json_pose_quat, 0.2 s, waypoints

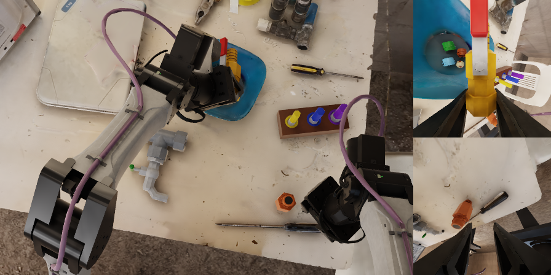R 243 -178 92, -11 24 -97, -66 -74 -11, 36. L 452 20 113, 29 -54 -79, 19 -78 60, 40. Camera 142 12 990, 23 4 -97, 17 -99 0
{"right": {"position": [0.243, -0.178, 0.092], "rotation": [0.093, -0.928, 0.347, 0.093], "gripper": 0.036}, "left": {"position": [0.452, 0.020, 0.113], "rotation": [0.305, 0.936, 0.138, 0.107], "gripper": 0.040}}

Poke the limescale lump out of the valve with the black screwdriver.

{"right": {"position": [0.250, -0.170, 0.108], "rotation": [0.081, -0.969, 0.224, 0.060]}, "left": {"position": [0.452, 0.020, 0.112], "rotation": [0.305, 0.936, 0.144, 0.106], "gripper": 0.000}}
